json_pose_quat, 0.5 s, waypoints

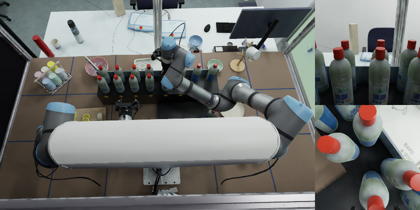R 539 -55 381, 0 0 -100, 80 -60 0, 57. L 394 206 340, 94 -1 -35, -1 -100 0, 87. Camera -149 16 1496, 39 0 -92, -3 -100 -1
{"right": {"position": [0.539, -0.055, 0.381], "rotation": [0.001, 0.895, 0.446, -0.002], "gripper": 0.057}, "left": {"position": [0.394, 0.206, 0.340], "rotation": [0.002, 0.820, -0.004, 0.572], "gripper": 0.087}}

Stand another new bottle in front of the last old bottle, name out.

{"right": {"position": [0.392, -0.163, 0.332], "rotation": [0.000, 0.884, 0.468, 0.001], "gripper": 0.058}, "left": {"gripper": 0.088}}
